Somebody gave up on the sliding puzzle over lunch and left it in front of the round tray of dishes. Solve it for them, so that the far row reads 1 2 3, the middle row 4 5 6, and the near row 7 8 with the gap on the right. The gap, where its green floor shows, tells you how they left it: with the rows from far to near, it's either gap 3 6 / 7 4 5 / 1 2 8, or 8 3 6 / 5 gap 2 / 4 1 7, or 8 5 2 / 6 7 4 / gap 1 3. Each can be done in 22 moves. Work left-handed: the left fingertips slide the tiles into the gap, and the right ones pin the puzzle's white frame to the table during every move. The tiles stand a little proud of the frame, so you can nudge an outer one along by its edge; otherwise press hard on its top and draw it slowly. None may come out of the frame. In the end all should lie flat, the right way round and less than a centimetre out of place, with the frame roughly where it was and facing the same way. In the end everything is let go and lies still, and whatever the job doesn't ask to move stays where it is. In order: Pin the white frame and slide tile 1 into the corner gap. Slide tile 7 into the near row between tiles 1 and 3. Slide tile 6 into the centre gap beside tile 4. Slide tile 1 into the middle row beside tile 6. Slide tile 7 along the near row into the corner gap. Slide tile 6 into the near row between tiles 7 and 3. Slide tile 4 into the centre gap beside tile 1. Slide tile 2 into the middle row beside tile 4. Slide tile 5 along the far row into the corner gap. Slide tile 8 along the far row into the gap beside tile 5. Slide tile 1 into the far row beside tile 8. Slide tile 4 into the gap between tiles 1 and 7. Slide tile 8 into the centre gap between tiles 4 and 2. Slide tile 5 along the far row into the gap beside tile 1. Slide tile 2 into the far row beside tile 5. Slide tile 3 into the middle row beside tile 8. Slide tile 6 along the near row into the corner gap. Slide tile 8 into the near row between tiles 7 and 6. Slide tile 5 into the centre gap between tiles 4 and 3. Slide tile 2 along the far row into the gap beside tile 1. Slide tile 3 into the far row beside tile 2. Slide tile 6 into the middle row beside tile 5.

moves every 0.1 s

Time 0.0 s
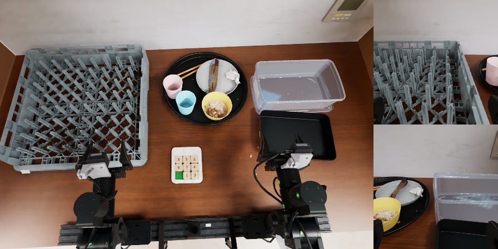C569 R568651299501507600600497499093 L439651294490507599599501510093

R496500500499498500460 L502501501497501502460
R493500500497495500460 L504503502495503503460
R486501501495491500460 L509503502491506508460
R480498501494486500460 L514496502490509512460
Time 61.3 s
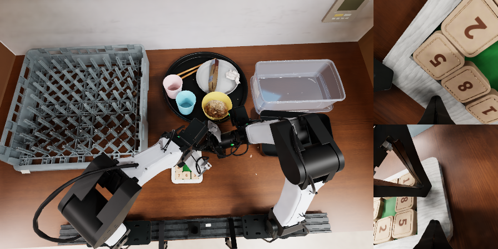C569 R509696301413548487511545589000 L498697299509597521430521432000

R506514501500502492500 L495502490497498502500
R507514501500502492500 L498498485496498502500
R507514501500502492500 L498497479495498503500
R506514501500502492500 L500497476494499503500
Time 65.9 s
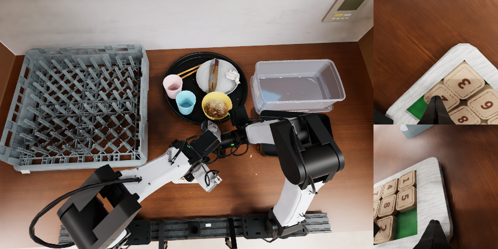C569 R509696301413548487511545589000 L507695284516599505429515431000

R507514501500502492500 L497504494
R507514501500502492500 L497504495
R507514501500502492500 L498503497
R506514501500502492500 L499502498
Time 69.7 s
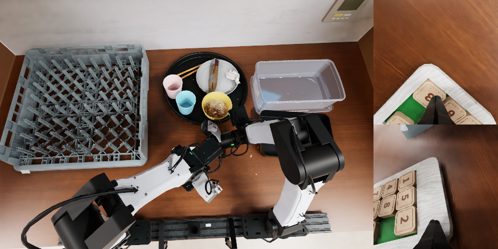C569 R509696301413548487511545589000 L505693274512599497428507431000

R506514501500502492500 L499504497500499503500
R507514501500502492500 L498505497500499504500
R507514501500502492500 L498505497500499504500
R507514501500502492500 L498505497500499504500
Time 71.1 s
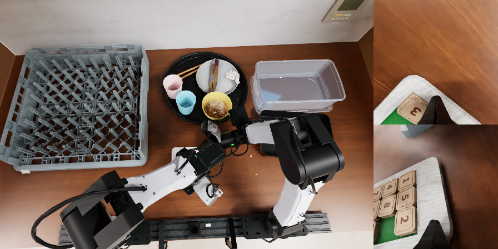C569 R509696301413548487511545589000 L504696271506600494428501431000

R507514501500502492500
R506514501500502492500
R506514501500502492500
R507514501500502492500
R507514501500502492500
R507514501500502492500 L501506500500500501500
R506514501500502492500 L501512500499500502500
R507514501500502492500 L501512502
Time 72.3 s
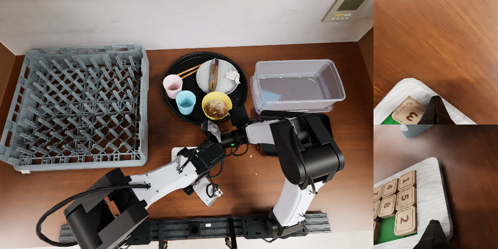C569 R509696301413548487511545589000 L504697271505600493428499431000

R507514501500502492500 L504500532507500493500
R506514501500502492500 L498500526505501496500
R507515501500502492500 L499500523505501496500
R507514501500502492500 L501487517506501495500
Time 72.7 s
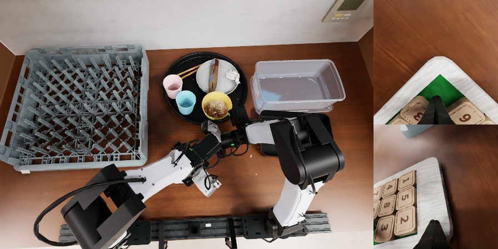C569 R509696301413548487511545589000 L505697279512599500429508430000

R506514501500502492500 L502474511506501494500
R507514501500502492500 L489473506507499502500
R507514501500502492500 L476476503508498510500
R507514501500502492500 L473498501505499515500
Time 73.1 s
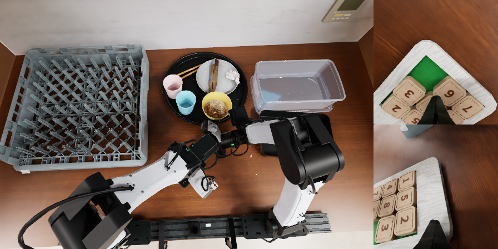C569 R509696301413548487511545589000 L500692278506600502428506431000

R506514501500502492500 L476514501502499516500
R506514501500502492500 L485514501501499511500
R507514501500502492500 L491510501500499507500
R507514501500502492500 L493512496498501507500
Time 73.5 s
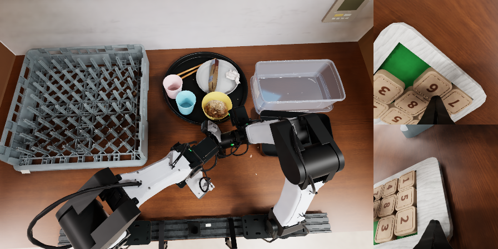C569 R509696301413548487511545589000 L495696278494600503428498431000

R507514501500502492500 L492520489495502509500
R506514501500502492500 L497518487495503507500
R507515501500502492500 L501514486496504505500
R507515501500502492500 L505514486496504502500
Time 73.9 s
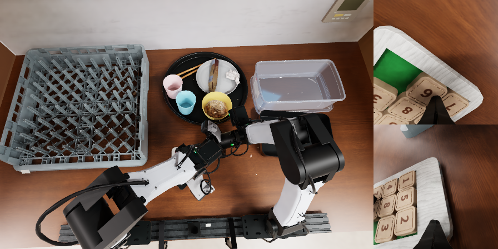C569 R509696301413548487511545589000 L495697277488599505426494433000

R507514501500502492500 L509515487496504499500
R507514501500502492500 L513515486496503497500
R507514501500502492500 L517515486496503495500
R506514501500502492500 L520516486495503494500
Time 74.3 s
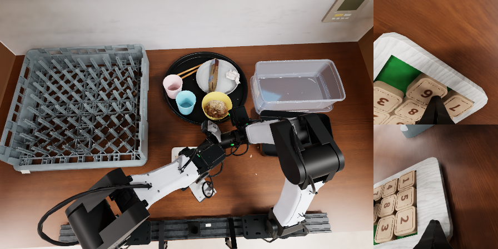C569 R509696301413548487511545589000 L496696277488599509424497436000

R506515501500502492500 L521516486495502493500
R507515501500502492500 L522516486495501492500
R507514501500502492500 L523516486495501492500
R507514501500502492500 L523517486494501492500
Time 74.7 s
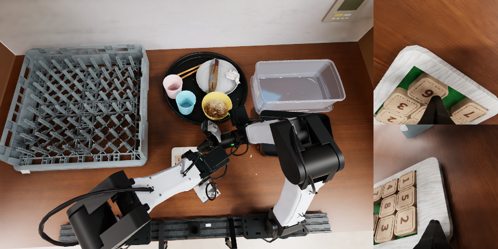C569 R509696301413548487511545589000 L500696278492599513422502437000

R506514501500502492500 L522517486494501492500
R506514501500502492500 L521518486494500492500
R507514501500502492500 L520518485493500492500
R507514501500502492500 L518518485493500493500
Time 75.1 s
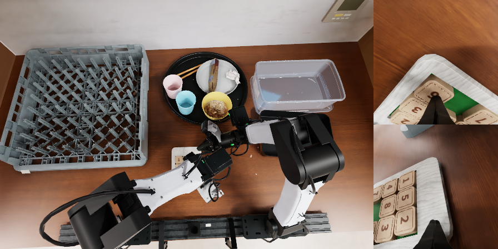C569 R509696301413548487511545589000 L504696278496599517423508437000

R507514501500502492500 L515518484492501494500
R507514501500502492500 L505498494494496492500
R507514501500502492500 L497478505496492488500
R506514501500502492500 L490477513497492488500
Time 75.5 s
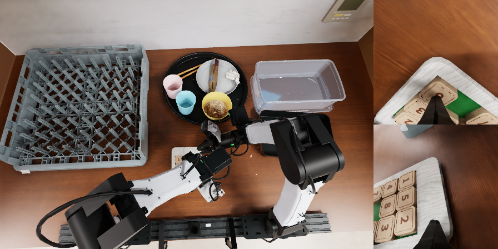C569 R509696301413548487511545589000 L505694279502599515426511434000

R507514501500502492500 L487478522500494490500
R507514501500502492500 L485487520500498495500
R507514501500502492500 L489494512
R506514501500502492500 L492500508499502499500
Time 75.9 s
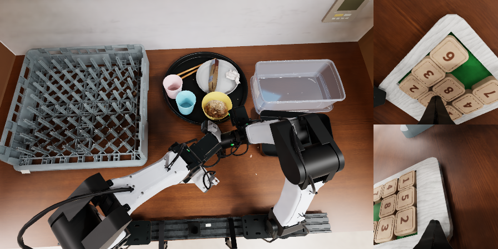C569 R509696301413548487511545589000 L501691285505599516429514431000

R507515501500502492500 L494504506498502499500
R507514501500502492500 L494506505498501500500
R507514501500502492500 L493509503497501501500
R506514501500502492500 L494511503497500501500
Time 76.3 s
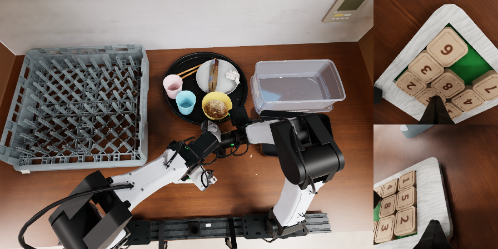C569 R509696301413548487511545589000 L499692286504599514429513431000

R506514501500502492500 L494511503497500501500
R507514501500502492500 L494511504497500501500
R507514501500502492500 L495510504
R507514501500502492500 L496508504
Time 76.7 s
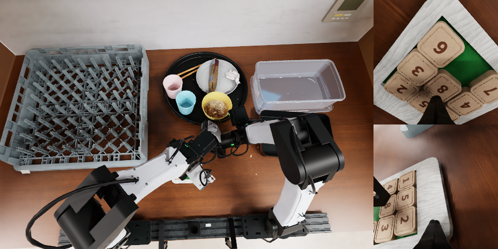C569 R509696301413548487511545589000 L498695287501599513428510431000

R507514501500502492500 L498505503
R507514501500502492500 L498504502
R506514501500502492500 L498504501
R506514501500502492500 L498504501
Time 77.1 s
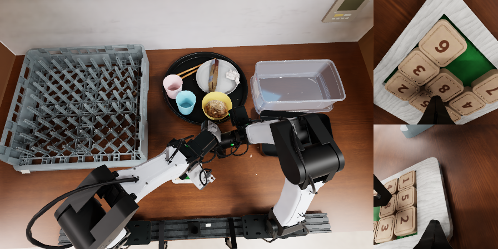C569 R509696301413548487511545589000 L498695287501599513428510431000

R507514501500502492500 L498504501
R507514501500502492500 L498504500
R506514501500502492500 L499503500
R507514501500502492500
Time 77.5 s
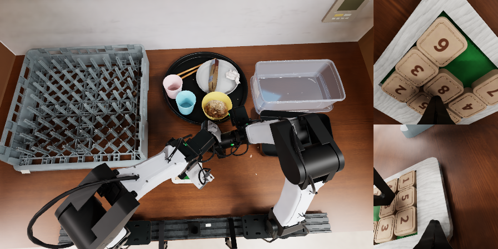C569 R509696301413548487511545589000 L497696287502599512428510431000

R507514501500502492500
R506514501500502492500
R506514501500502492500
R507514501500502492500
R507515501500502492500 L497510497497500503500
R506514501500502492500 L494521495495500505500
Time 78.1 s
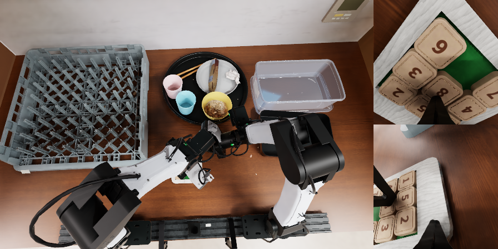C569 R509696301413548487511545589000 L497696287502599511428509431000

R506514501500502492500 L494519492494500506500
R507514501500502492500 L492519488493501507500
R507514501500502492500 L492518483493502507500
R507514501500502492500 L492518479492503508500
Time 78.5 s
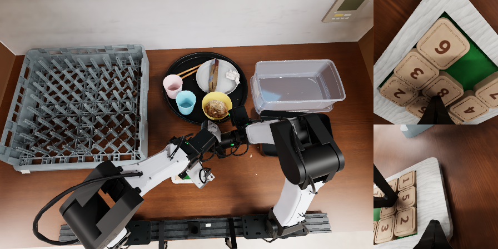C569 R509696301413548487511545589000 L498697287501600510428507431000

R506514501500502492500 L491518476492503509500
R506514501500502492500 L492518474492504509500
R507514501500502492500 L492518470491504509500
R507514501500502492500 L492518467489504509500
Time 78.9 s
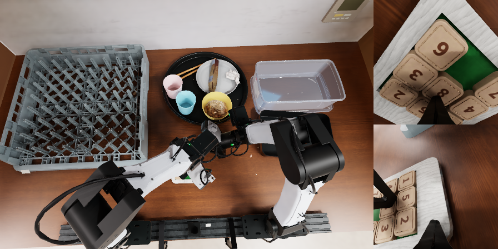C569 R509696301413548487511545589000 L498696287498599511426506433000

R507514501500502492500 L492518464488504508500
R507514501500502492500 L491518463488504508500
R507514501500502492500 L491517462488504508500
R506514501500502492500 L491517460487504508500
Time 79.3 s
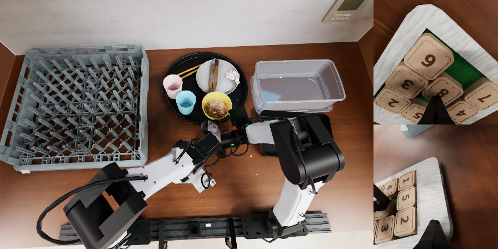C569 R509696301413548487511545589000 L498696284495599511424503435000

R506514501500502492500 L491517460487503508500
R507514501500502492500 L491517460487503508500
R507514501500502492500 L491517460487502508500
R506514501500502492500 L491517460487502508500
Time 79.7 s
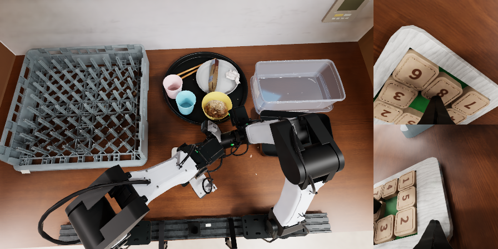C569 R509696301413548487511545589000 L498696280492599509423499437000

R506514501500502492500 L491516461487502508500
R507515501500502492500 L491516462487502508500
R507514501500502492500 L491516463487501507500
R507514501500502492500 L491516465487501506500
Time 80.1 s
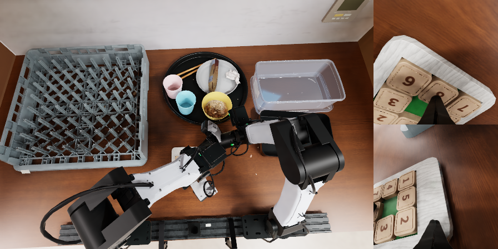C569 R509696301413548487511545589000 L498696278489599509422497437000

R506514501500502492500 L494507476490499500500
R507514501500502492500 L498498486494497495500
R507514501500502492500 L501489495497495490500
R506514501500502492500 L506480506501494487500
